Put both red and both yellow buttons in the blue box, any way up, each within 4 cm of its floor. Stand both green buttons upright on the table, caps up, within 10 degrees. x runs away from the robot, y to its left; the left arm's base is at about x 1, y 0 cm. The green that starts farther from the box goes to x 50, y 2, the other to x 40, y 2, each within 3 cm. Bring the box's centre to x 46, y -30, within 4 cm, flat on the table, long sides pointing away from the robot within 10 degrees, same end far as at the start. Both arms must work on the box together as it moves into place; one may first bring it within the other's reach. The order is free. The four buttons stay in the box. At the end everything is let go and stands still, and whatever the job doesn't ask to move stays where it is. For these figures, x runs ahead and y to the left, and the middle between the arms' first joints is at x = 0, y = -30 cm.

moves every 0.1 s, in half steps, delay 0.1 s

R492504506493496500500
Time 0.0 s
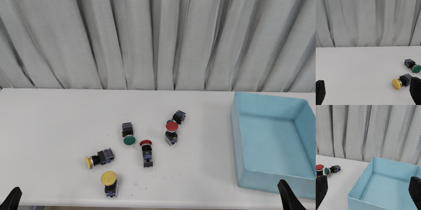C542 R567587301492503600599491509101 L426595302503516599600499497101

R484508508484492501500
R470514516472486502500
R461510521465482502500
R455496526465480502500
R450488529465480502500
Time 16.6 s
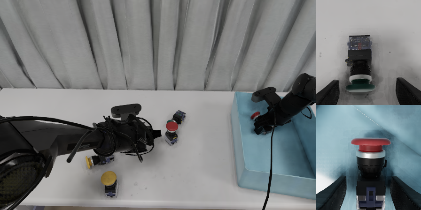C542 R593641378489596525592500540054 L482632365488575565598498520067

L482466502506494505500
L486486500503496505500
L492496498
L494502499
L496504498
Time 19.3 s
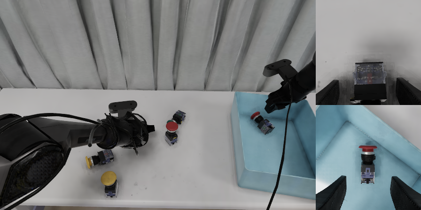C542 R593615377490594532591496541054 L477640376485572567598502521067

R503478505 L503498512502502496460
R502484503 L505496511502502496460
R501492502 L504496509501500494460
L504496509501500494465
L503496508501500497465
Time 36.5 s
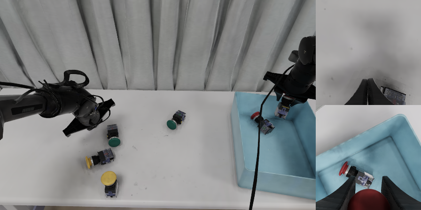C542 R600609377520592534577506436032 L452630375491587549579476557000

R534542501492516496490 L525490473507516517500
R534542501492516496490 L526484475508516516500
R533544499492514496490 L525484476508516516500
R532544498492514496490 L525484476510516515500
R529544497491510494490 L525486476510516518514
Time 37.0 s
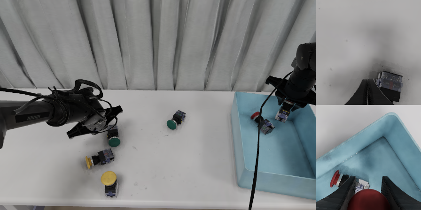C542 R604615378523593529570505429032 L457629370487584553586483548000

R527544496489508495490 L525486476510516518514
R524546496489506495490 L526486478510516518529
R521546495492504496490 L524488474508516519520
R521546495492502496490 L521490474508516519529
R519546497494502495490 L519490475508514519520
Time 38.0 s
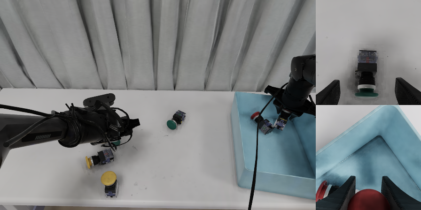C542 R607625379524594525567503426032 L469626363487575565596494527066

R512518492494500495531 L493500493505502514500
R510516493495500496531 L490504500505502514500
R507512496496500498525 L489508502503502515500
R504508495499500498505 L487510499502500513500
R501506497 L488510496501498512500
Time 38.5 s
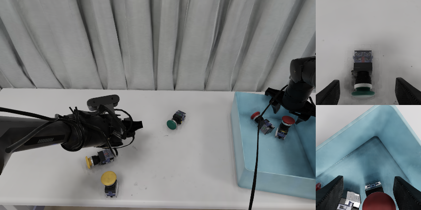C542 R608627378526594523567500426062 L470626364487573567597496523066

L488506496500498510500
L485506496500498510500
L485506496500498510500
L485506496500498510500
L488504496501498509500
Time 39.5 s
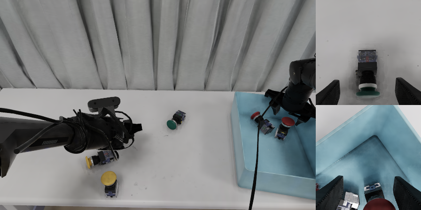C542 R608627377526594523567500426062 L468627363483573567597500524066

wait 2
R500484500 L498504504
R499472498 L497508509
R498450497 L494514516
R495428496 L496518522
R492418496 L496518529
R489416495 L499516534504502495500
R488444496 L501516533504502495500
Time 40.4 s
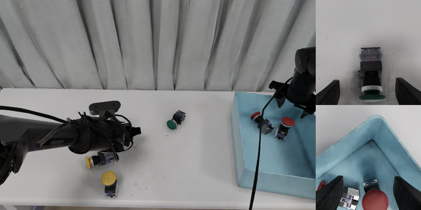C542 R609617377527593524566500425062 L467632365481573566597503524066

R491470497 L501514533504502495500
R492488498 L501514533504502495500
R492494498 L499512534503502493500
R493492500 L499512534503500493500
R493492500 L499512534503500493500
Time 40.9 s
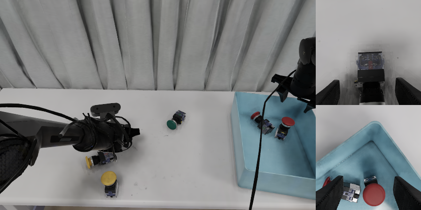C542 R608613377527593523566500425062 L466638370482573566597503523066

R494494502 L499512534504500495500
R494496502 L499512534504500495500
R496498501 L502502528504500495500
L502496518504500495500
L502496511501500494460
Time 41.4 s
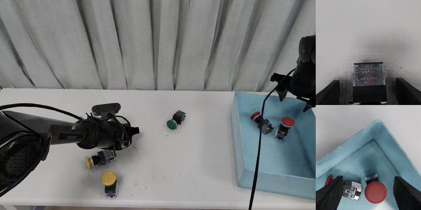C542 R607612377526594523567500426062 L465641374483572567597502523066

L503496508501500494460
L500496507499500496460
L499496506499498496465
L501496504501498497465
L501496504501498497465
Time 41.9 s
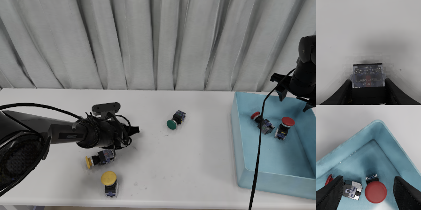C542 R607612377526594523567500426062 L465641375484573567597501523036

L502482499
L501470494
L501472494
L503464493
L503460493
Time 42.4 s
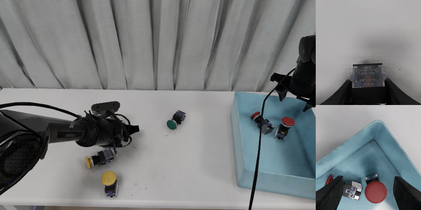C542 R607612377526594524567500426062 L465640375484574566597500523036

L503458493
L500460493
L497464492
L500466493
L502466492
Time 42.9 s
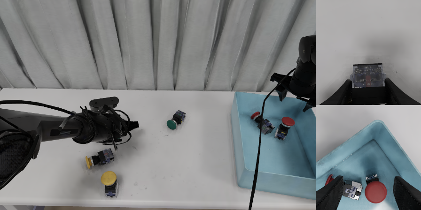C542 R607612377526594524567500426062 L465636374484574566597499524036

L502468492
L503474493
L504480495
L504484495
L504484495
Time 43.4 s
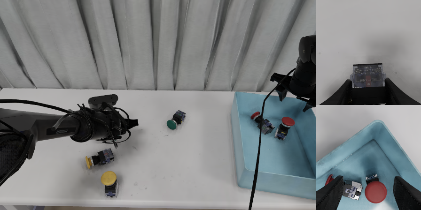C542 R607612377526594524567500426062 L465633374484574566597500524036

L504484495
L503486498
L502490499
L500496500
hold
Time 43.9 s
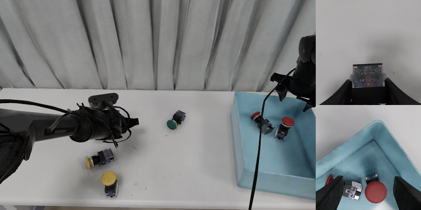C542 R607612377526594524567500426062 L466631373484573567597500524036

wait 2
R485498496498498501500
R471496493497494499500
R447494485496488501500
R429494481496484501500
R419494477496480498500
R418494478497480499500
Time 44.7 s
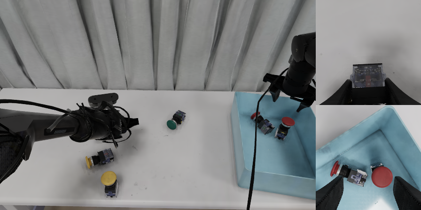C542 R597610374524594523573498431062 L465631373483573567597500524036

R420496482499478498500
R424498484499478498500
R424502484499478498500
R421504483498476497500
R421508483498476497500
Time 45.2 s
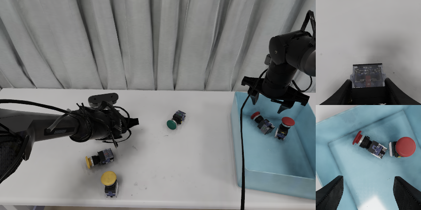C542 R581608370521594526581498442062 L465631373483573567597500524036

R421510483498476497500
R421512483498476497500
R424514484498476497500
R424516484499474496500
R424518484498474494500
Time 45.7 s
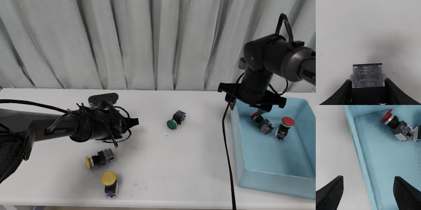C542 R563608365517595528590497456062 L465631373483573567597500524036

R424520484498474494500
R424520484497474495500
R424522484499474496500
R424520484499474496500
R423522482499476496500
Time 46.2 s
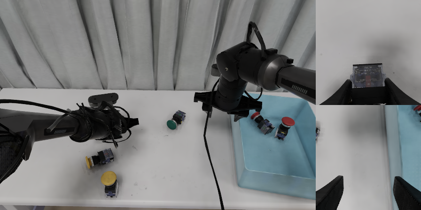C542 R546610361513594530596496472062 L465631373483573567597500524036

R423520482499476496500
R423522482499476496500 L488498501497494492490
R424524484501476497500 L473496504495488486490
R424528484501476497500 L455494504490480475490
R424530484499476496500 L441492509486472466490
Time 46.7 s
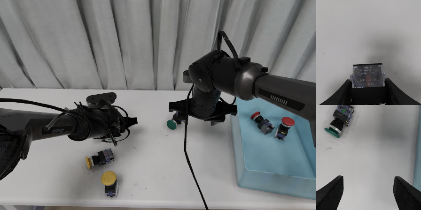C542 R527610356507594534599497490062 L462631373483575564596497529036

R424532484499476496500 L438492508486468461490
R422534485501476494500 L442492510486468459490
R420530489502476496508 L447488514490470456490
R417526491503476498508 L449486518491470455490
R417526491504478499507 L456486520492470457490
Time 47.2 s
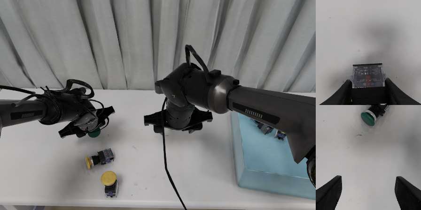C542 R511613351502594535600496506069 L447631372487586549583482553036

R416524490504478499500 L464484522492468457490
R416524490504478499506 L473484521494468456490
R416524490506478501500 L479488522494466456490
R417524491507478500505 L483492521494466456490
R417522491508478502500 L484494523494464456490
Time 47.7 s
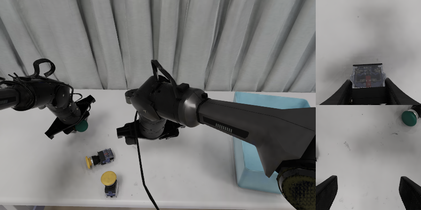C542 R496616347496593537598497519077 L440629373498592539564471571036

R433520494507482500506 L484498523492464457490
R448516499506486501505 L484500523492464457490
R461514503506490501505 L484500523492464457490
R463512503506490501500 L484498523494462456490
R462512504507490503506 L482498524494460456490
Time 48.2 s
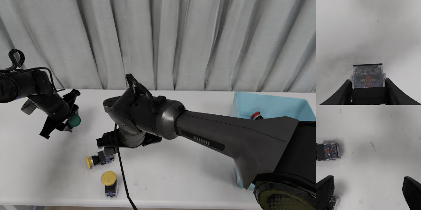C542 R484618344490592539596498529086 L434629373513595530536467587036

R461512503507490503505 L484498526494460456490
R461512503507490503506 L484500526492460457490
R461512503507490503500 L485500525491458455490
R459510504507490503505 L484500523491456455490
R459510504507490503500 L484498523490456453490
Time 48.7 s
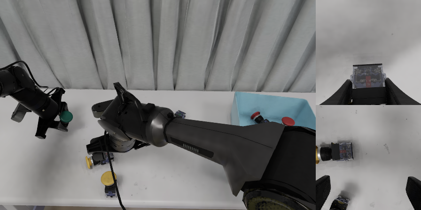C542 R478620343487591540594499533095 L430630374526593526511470595036

R459510504507490503505 L487498523492456452490
R459510504508490504500 L487500523491456451490
R459510504508490504500 L489500522489456452490
R457510505508490504500 L489500522489456452490
R457510505508490504500 L489504522489456452490
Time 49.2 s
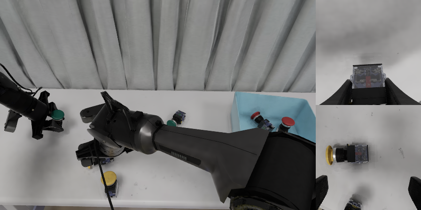C542 R471621341483589541592500539100 L424632376541587526479482596036

R457512505508490504500 L490506524489456452490
R460512505508490504500 L494508523492462457490
R464512507507492503500 L500508522495468465490
R470508509507494503500 L505504521499474470490
R478504510505496504500 L508498519499478474490
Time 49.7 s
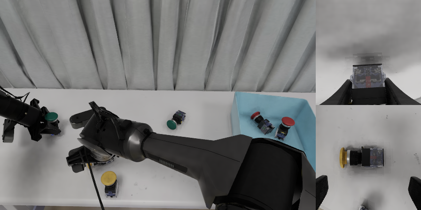C542 R465624340480588542591500543100 L420636376550582528461493592036

R482506512505496504500 L510500518500480478490
R483508514505496504500 L510504518500482478490
R481512515504496502500 L508508516500482478490
R481512515504496502500 L507510517501482480490
R486506515504498502500 L507504517502484482490
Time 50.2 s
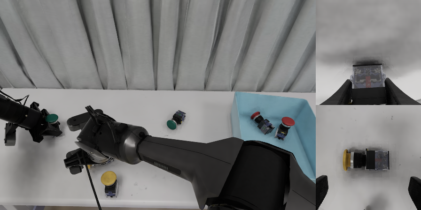C542 R463626341479588542590500544100 L420638377553580529458496590036

R489502512 L508502516502486484490
R491498511505498504500 L507500517502486484490
R492498510 L506502515502486484490
R492498510 L507502514500486486490
R494500509 L507502514500486486490
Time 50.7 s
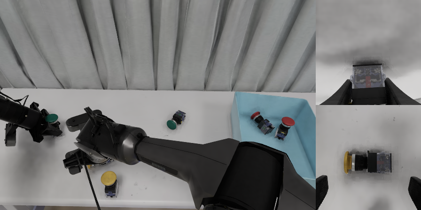C542 R462627342479588543590500544100 L420638377554579530456496590036

R496500508 L507500514501486487490
R496502505 L505500511500490490490
R498502504 L504500507500492493490
hold
hold
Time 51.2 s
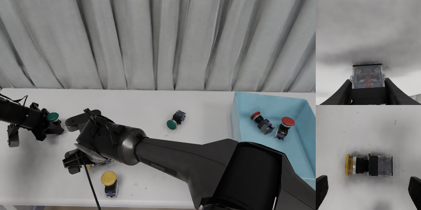C542 R461627342478587544589500545100 L421638379556576533451498587036

hold
hold
hold
R498502504 L501500497500502500527
R497508507 L501500497500502500527
R495516511 L502500499500502500522
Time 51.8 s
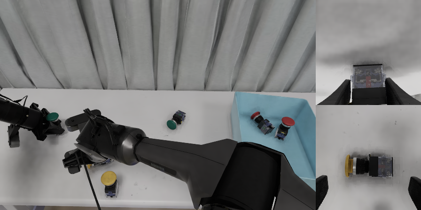C542 R461627342478587544589500545100 L421639379556576533451499587049

R492522513 L499494503501502502505
R490526514 L493478500
R491526516 L488466496
R491524516 L476446490
R493522514 L468426485
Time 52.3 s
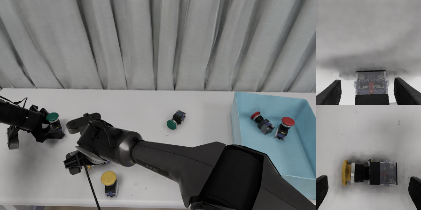C542 R460633345478587544590500544100 L420639378556576532450500587062

R493522514 L466416482
R492522513 L466416482
R494514509 L479440487
R494512509 L491462494
R493514512 L499478498
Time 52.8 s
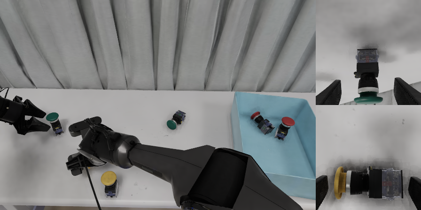C542 R459638348478587544590500544100 L414627375556576533450500587062

R494508509 L503482501
R496502505 L503482501
R497496502500500500460 L501482502
R497492499500500500460 L501484502
R499492498500500500460 L501490502
